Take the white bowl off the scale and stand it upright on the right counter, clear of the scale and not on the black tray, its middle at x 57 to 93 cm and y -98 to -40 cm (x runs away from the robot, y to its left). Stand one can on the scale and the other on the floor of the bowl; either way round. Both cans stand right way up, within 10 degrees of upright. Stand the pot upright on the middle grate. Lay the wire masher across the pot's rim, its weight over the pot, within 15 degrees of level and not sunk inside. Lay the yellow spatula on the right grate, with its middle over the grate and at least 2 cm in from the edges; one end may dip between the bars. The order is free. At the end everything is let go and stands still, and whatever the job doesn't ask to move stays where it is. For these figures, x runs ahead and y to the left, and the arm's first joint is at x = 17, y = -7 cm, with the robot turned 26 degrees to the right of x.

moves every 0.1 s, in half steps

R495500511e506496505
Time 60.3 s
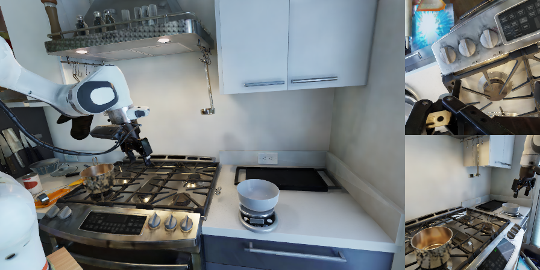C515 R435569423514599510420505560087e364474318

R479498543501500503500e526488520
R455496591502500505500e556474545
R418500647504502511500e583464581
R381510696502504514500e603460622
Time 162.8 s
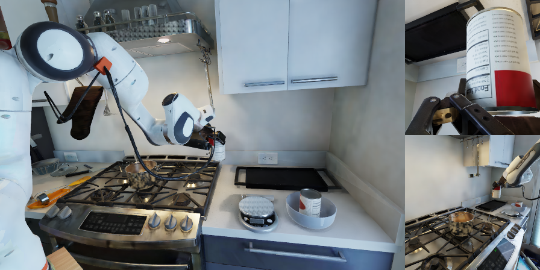C515 R510568478548566557424499565077e416478367

R669508325501542498490e525504477
R676508292501546498490e528504471
R628508331502536501490e522504478
R577506393502524501490e512502488
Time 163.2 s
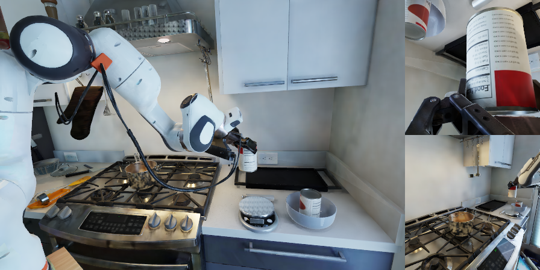C515 R541569443563566542444501582077e421479362

R533504452502512501490
hold
R489502513
R491502509
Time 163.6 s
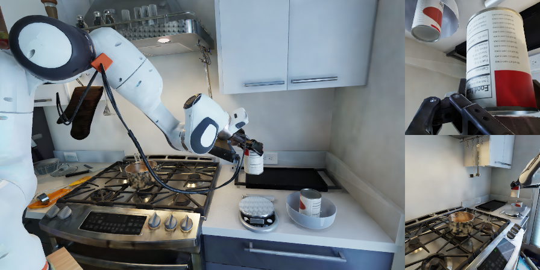C515 R544569440564566540446501584077e422479362

R495504502
R498504495
R500502491
R500502491
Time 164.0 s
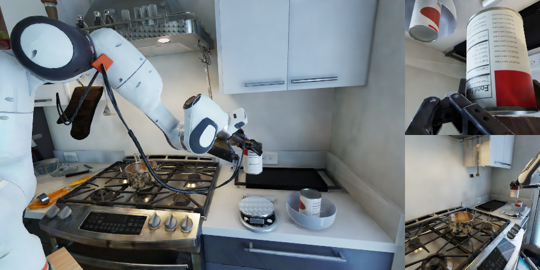C515 R544569440564566540446500584077e422479362

R499502493
R497502496
R496502498
R496500500
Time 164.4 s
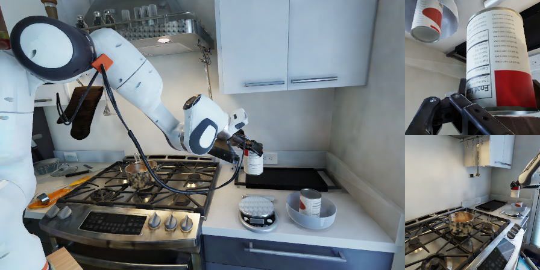C515 R544570440564566540446501584077e422479362

hold
hold
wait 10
R502526501
R507556504
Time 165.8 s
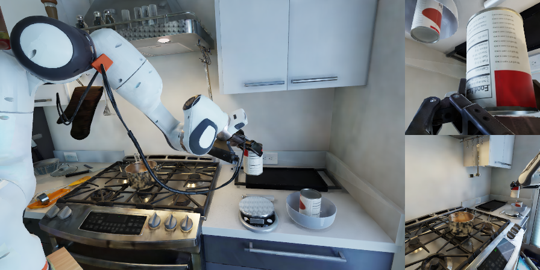C515 R543570440564566540446501584077e422480363

R512582508
R517602515
R522612520
R525612521
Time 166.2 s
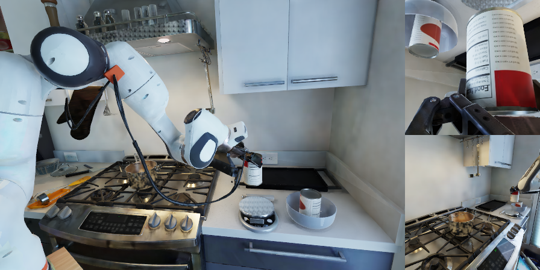C515 R543583439563566540447500585077e427484367

R531608522
R535604524
R535600524
R533598523
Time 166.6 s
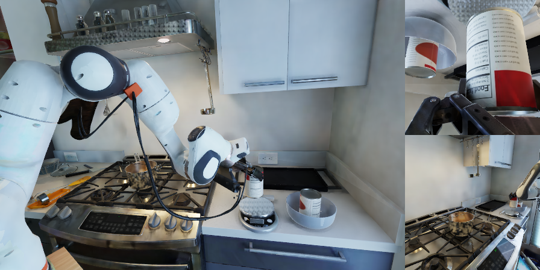C515 R544595440563567540447500585077e433490371

R528586520
R524574519
R521558517
R519544516
